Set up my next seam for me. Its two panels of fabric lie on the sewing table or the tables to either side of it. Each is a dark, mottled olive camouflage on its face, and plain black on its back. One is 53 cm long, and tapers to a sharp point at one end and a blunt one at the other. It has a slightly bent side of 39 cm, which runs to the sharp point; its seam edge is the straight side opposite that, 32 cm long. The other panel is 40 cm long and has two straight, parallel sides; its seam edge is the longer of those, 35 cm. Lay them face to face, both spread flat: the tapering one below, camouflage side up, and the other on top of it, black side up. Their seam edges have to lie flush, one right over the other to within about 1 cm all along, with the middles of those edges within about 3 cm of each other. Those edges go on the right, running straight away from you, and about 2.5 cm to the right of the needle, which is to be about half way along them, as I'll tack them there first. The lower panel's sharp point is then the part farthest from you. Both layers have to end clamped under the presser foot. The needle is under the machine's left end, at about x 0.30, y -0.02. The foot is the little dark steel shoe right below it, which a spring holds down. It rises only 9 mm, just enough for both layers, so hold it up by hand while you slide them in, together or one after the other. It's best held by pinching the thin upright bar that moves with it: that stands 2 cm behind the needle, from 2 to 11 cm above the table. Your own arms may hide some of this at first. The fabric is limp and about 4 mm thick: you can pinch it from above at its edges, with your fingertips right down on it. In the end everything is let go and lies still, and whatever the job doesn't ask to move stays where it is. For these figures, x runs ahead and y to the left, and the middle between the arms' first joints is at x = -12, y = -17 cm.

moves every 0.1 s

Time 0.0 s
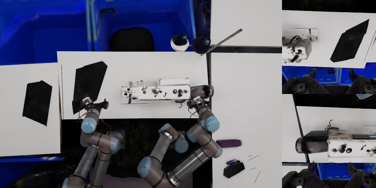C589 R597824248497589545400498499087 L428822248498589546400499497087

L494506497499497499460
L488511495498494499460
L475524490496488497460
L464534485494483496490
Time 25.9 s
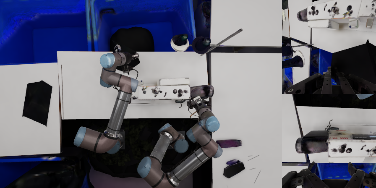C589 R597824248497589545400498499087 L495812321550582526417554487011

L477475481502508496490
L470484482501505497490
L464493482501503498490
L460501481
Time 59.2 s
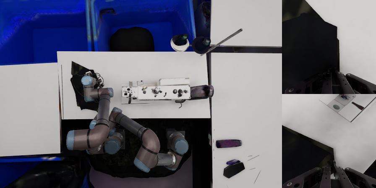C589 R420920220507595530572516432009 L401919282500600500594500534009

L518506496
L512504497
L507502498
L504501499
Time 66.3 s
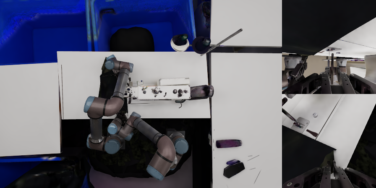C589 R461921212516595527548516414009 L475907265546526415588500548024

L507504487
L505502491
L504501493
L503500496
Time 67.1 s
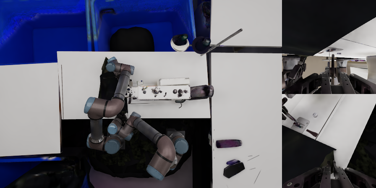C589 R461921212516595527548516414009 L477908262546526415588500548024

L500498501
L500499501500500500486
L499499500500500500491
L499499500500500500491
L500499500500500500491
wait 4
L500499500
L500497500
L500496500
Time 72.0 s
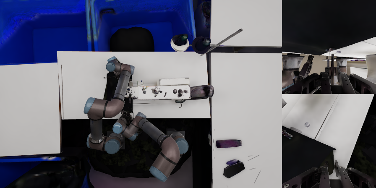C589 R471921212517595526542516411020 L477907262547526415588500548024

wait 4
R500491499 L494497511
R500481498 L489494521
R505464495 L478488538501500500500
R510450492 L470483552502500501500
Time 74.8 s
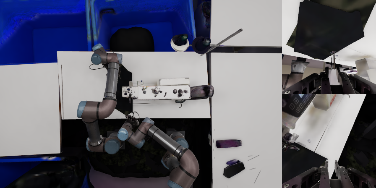C589 R484893206517595526542516411020 L455891288547551427584500554024

hold
hold
hold
hold
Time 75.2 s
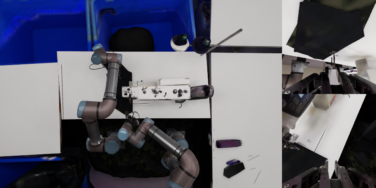C589 R484893206517595526542516411020 L455891288547551427584500554024

hold
hold
hold
hold
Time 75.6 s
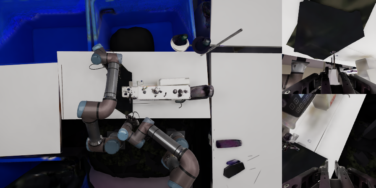C589 R484893206517595526542516411020 L455891288547551427584500554024

done
